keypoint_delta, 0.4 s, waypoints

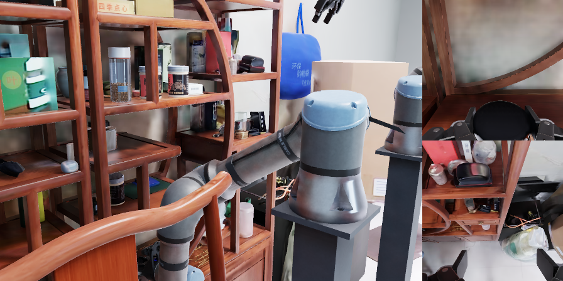R 408 -104 1458, -35 87 34, 68 -1 73, 88. L -278 729 1174, -73 22 65, 67 0 75, 67. Camera 311, 0 23 97, 100 0 0

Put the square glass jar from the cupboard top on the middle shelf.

L507450474469499467525499526
